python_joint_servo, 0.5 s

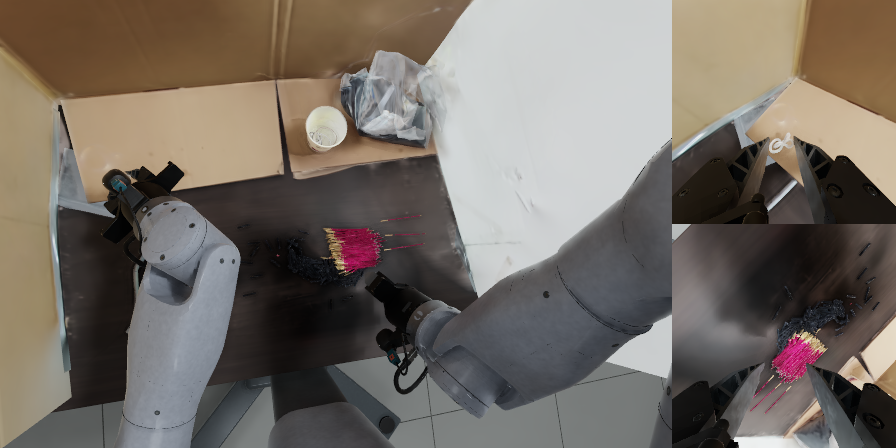R joints 18 -85 -85 -140 51 36 -43, 216 -141 75, 38 16 -91, 61 70 38, 49. L joints 94 -83 -74 -103 -46 24 73, 426 268 69, 52 53 -67, 71 -71 -1, 29. Camera 271 68 713, 9 -22 -97, -10 -97 21
right.servo_j([0.322, -1.479, -1.490, -2.451, 0.895, 0.620, -0.743])
right.gripper.move(0.049)
left.servo_j([1.636, -1.446, -1.296, -1.794, -0.808, 0.426, 1.283])
left.gripper.move(0.029)

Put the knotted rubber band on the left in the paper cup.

right.gripper.move(0.050)
left.servo_j([1.609, -1.510, -1.278, -1.806, -0.825, 0.439, 1.303])
left.gripper.move(0.000)
